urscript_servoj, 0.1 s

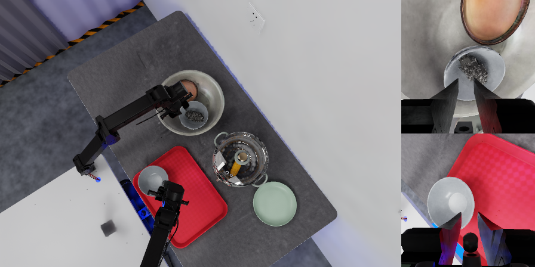R joints 40 99 77 -45 -19 9, 272 -10 128, 8 48 -88, 57 -74 -35, 25. L joints -4 139 141 -76 8 -93, 526 248 122, 27 -16 -95, 96 -1 27, 23. Camera 394 -107 1300, 11 18 -98, 82 -57 -1
servoj([0.6937, 1.7228, 1.3375, -0.7883, -0.3247, 0.1620]) # right
rq_move(182) # right
servoj([-0.0626, 2.4340, 2.4683, -1.3250, 0.1482, -1.6177]) # left
rq_move(187) # left

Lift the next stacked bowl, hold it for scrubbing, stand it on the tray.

servoj([0.6875, 1.7112, 1.3688, -0.8379, -0.3334, 0.1454]) # right
rq_move(180) # right
servoj([-0.0291, 2.3945, 2.4362, -1.3572, 0.1908, -1.1516]) # left
rq_move(191) # left
